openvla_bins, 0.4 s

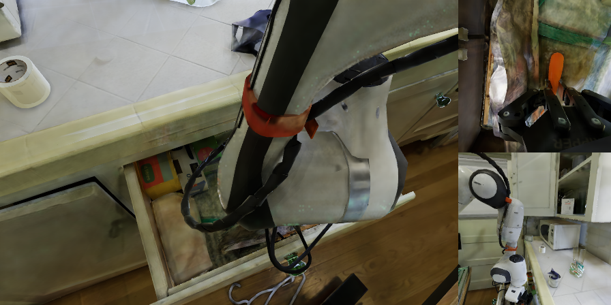R 96 49 586, -6 39 92, -57 -77 30, 18. Camera 369, 0 -45 -89

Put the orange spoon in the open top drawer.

129 128 128 128 128 128 0
